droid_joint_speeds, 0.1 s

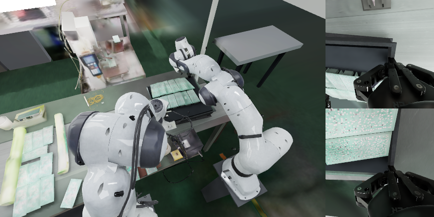R joints 11 65 -26 -48 7 103 87, 758 -395 92, -13 -28 -95, 99 -8 -11, 3. L joints -40 13 8 -145 17 179 -49, 452 -2 94, 32 -16 -93, 8 99 -14, 3. Camera -52 179 956, 55 -22 -81, -38 -93 0

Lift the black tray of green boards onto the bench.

[-0.01, -0.02, 0.00, 0.03, -0.01, -0.05, -0.01, 1.00, 0.04, -0.07, -0.04, -0.01, -0.03, -0.06, 0.04, 1.00]
